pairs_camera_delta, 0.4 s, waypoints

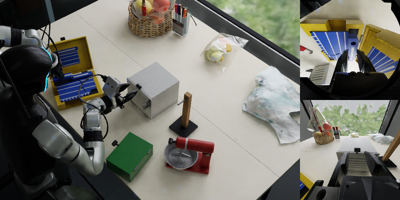R -67 -39 1419, 74 -44 52, 67 55 -49, 38. L -342 -96 1551, 24 48 85, -36 -76 53, 20. Camera 1200, 0 -65 -76

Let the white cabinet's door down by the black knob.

R: position x=+7 y=+1 z=+6 rotation rx=-1.2 ry=-1.1 rz=+3.3 grip=+1 | L: position x=-4 y=+3 z=+9 rotation rx=+2.3 ry=+0.4 rz=+1.3 grip=-11
